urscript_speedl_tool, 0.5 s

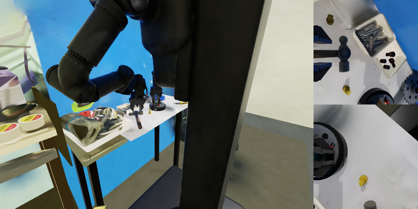R -3 345 952, 0 100 0, -100 0 -9, 14. L -122 325 803, -17 86 47, 97 6 24, 35. Camera 393, 0 35 94, 100 0 0

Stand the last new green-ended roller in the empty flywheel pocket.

speedl(in_tool([0.002, 0.003, -0.001, 0.00, 0.00, 0.02]), a=5) # right
rq_move(186) # right
speedl(in_tool([0.000, 0.000, 0.000, 0.00, 0.00, 0.00]), a=5) # left
rq_move(170) # left
